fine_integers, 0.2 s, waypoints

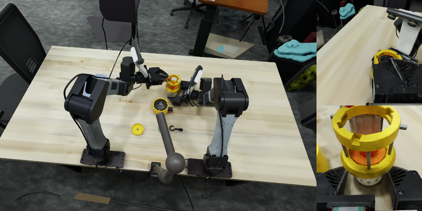R 404 -55 23, 33 88 -35, 93 -36 -1, 73. L 395 -14 173, 35 -92 -18, -94 -35 0, 0. Camera -170 -8 846, 50 3 -87, 9 -100 2
40408,-5468,2277,-17749,-12093,-12261,7308,39522,-1356,17296,16233,-11179,13573,0

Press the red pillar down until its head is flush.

40820,-5465,2628,-17686,-12162,-12408,7379,39515,-1354,17292,16217,-11188,13590,0
